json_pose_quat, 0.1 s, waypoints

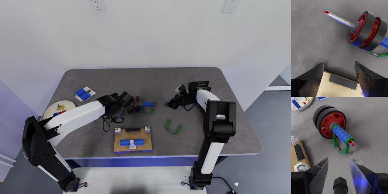R 402 -189 125, 24 80 -55, 77 -50 -39, 34. L 314 73 154, 50 3 -87, 38 -91 19, 53. Camera -126 -53 815, 64 -1 -76, -1 -100 0
{"right": {"position": [0.402, -0.189, 0.125], "rotation": [0.366, -0.813, -0.339, -0.300], "gripper": 0.034}, "left": {"position": [0.314, 0.073, 0.154], "rotation": [0.041, 0.942, 0.214, 0.255], "gripper": 0.053}}

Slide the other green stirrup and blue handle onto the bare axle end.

{"right": {"position": [0.390, -0.198, 0.121], "rotation": [0.350, -0.866, -0.215, -0.285]}, "left": {"position": [0.288, 0.138, 0.195], "rotation": [-0.050, 0.964, 0.122, 0.231], "gripper": 0.054}}
